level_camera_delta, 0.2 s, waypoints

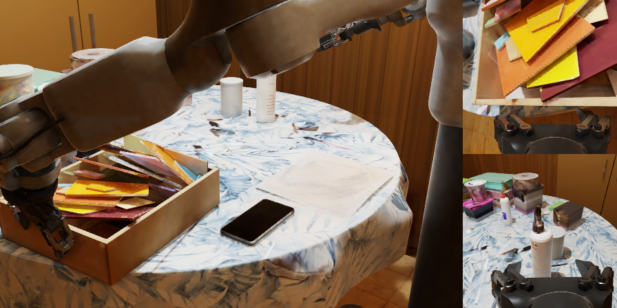R 244 308 1502, -86 49 14, 16 -1 99, 89. L -331 498 762, -20 87 45, 78 42 -47, 89. Camera 539, 0 40 92, 100 0 0

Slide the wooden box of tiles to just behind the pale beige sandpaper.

R500500500500500500501 L507498510500500500501
